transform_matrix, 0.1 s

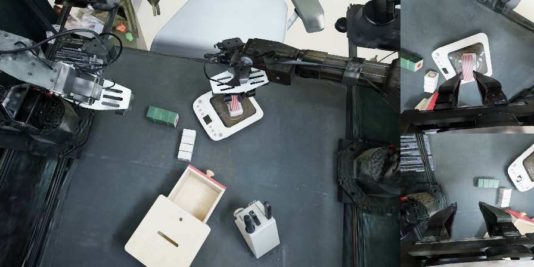R -38 -261 166, -25 0 -97, 5 100 -1, 54. L -138 42 87, -1 -2 -100, -40 92 -1, 24. Camera 178 -6 745, -29 -4 -96, -16 99 0
right matrix: -0.967 0.045 -0.249 -0.038 0.046 0.999 0.003 -0.261 0.249 -0.009 -0.968 0.166; gripper: 0.054
left matrix: -0.916 -0.401 -0.014 -0.138 -0.401 0.916 -0.023 0.042 0.022 -0.015 -1.000 0.087; gripper: 0.024

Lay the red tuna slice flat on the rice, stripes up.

right matrix: -0.968 0.044 -0.249 -0.037 0.045 0.999 0.003 -0.261 0.249 -0.008 -0.969 0.166
left matrix: -0.912 -0.409 0.003 -0.136 -0.409 0.912 0.013 0.048 -0.008 0.011 -1.000 0.071; gripper: 0.014
